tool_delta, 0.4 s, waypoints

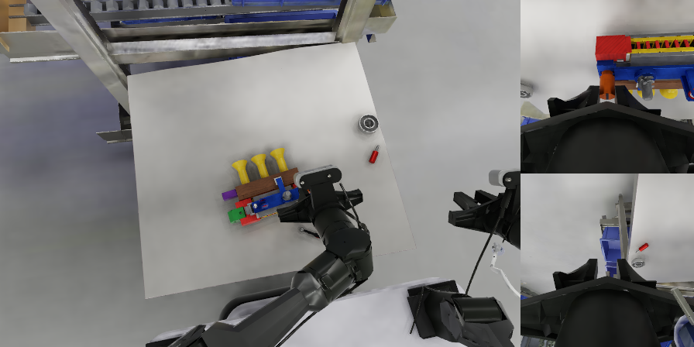R 393 600 124, -5 82 56, -100 0 -9, 27. L 106 668 157, -14 76 63, -97 2 -24, 18. Camera 750, 1 96 27, 100 -1 0

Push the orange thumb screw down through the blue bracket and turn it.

R500500500500500500499 L502500502498500500519
